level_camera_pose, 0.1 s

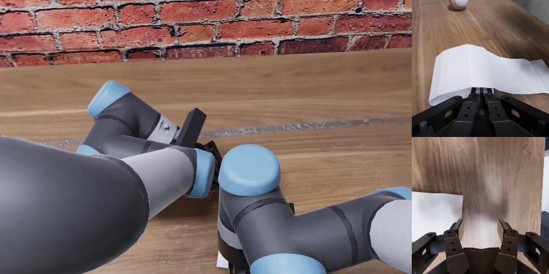R 55 760 320, 0 100 -7, -2 -7 -100, 50. L 42 760 505, 76 61 -23, -28 0 -96, 1. Camera 799, 0 77 64, 100 0 0
R514690330500600493498493400050 L511690376576561477472500404001

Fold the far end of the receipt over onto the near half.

L511690376576561477472500404000
